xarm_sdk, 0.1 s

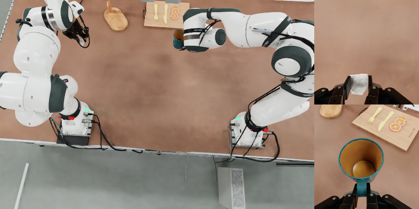R 420 -113 197, 45 33 -83, 58 -81 -1, 17. L 363 480 261, 1 -2 -100, 14 -99 2, 34. Camera -276 13 1204, 29 2 -96, 7 -100 0
right.set_servo_cartesian([419.6, -113.5, 196.7, -179.1, -34.0, 35.3])
right.set_gripper_position(168)
left.set_servo_cartesian([363.5, 480.2, 260.5, 178.9, -0.2, 7.8])
left.set_gripper_position(322)

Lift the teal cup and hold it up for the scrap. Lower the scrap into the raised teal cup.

right.set_servo_cartesian([417.1, -74.8, 203.5, -179.8, -34.1, 39.1])
right.set_gripper_position(4)
left.set_servo_cartesian([365.5, 438.7, 273.7, 180.4, 0.1, 9.7])
left.set_gripper_position(3)
